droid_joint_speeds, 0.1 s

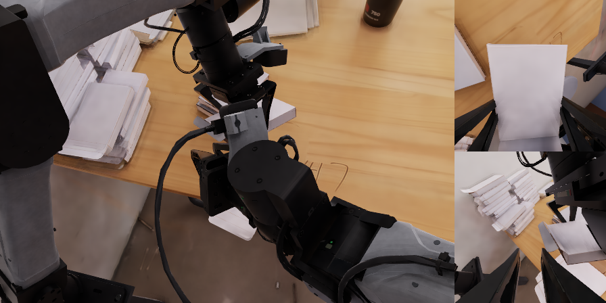R joints 64 96 48 25 10 28, 232 107 148, 55 74 -39, 64 -67 -37, 34. L joints -26 123 109 -81 25 10, 326 73 115, -26 -34 -90, -51 -75 43, 86. Camera 40 -10 558, 43 19 -88, 23 -97 -10

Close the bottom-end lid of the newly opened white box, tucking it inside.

[0.00, -0.01, 0.00, -0.01, 0.00, 0.00, 0.66, 0.00, 0.00, 0.00, 0.00, 0.00, 0.00, 0.15]
